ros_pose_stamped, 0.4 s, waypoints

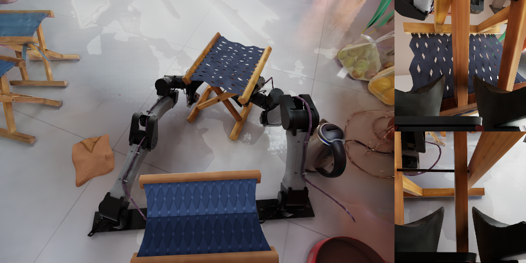R 528 -193 97, 58 81 12, 80 -59 6, 51. L 501 -53 245, -25 -96 16, 94 -28 -19, 51. Camera -141 16 850, 52 -2 -85, -6 -100 -2
right_pose: {position: {x: 0.5283, y: -0.1931, z: 0.0973}, orientation: {x: -0.582, y: -0.322, z: -0.676, w: 0.318}}
right_gripper: {position: 0.0511}
left_pose: {position: {x: 0.5008, y: -0.0530, z: 0.2451}, orientation: {x: 0.471, y: 0.444, z: -0.645, w: 0.406}}
left_gripper: {position: 0.0509}

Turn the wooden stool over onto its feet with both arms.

right_pose: {position: {x: 0.5299, y: -0.1939, z: 0.1003}, orientation: {x: -0.579, y: -0.320, z: -0.680, w: 0.317}}
right_gripper: {position: 0.0519}
left_pose: {position: {x: 0.5026, y: -0.0528, z: 0.2448}, orientation: {x: 0.465, y: 0.449, z: -0.648, w: 0.404}}
left_gripper: {position: 0.0520}
